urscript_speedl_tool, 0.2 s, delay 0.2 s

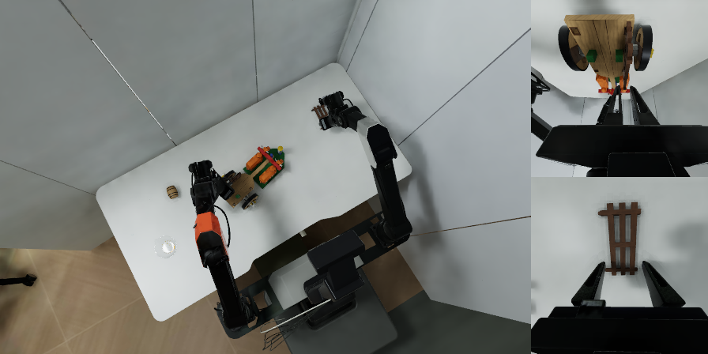R 261 1435 566, -13 94 31, 92 0 39, 58. L -138 1327 284, 36 87 35, -70 1 71, 14. Camera 1462, 0 98 22, 100 0 0

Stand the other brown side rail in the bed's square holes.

speedl(in_tool([0.002, 0.002, 0.028, 0.00, 0.00, 0.00]), a=5) # right
rq_move(97) # right
speedl(in_tool([0.000, 0.000, 0.000, 0.00, 0.00, 0.00]), a=5) # left
rq_move(218) # left
